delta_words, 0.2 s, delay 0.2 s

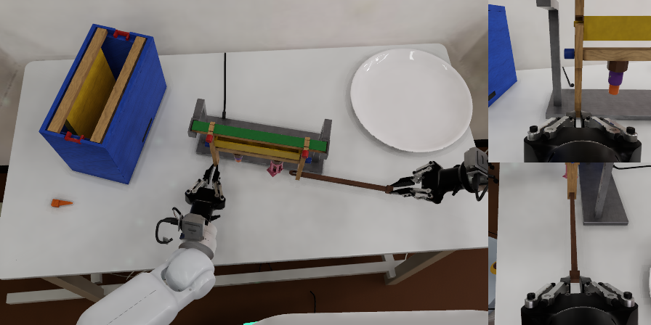R 348 1026 386, -64 76 13, 18 -1 98, 16. L -70 1034 446, 17 34 93, 98 -1 -18, 10. Camera 1081, 0 91 40, 100 0 0

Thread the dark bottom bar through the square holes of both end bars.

R left 10 away 1 tipaway 0 close 16 L right 0 close 10
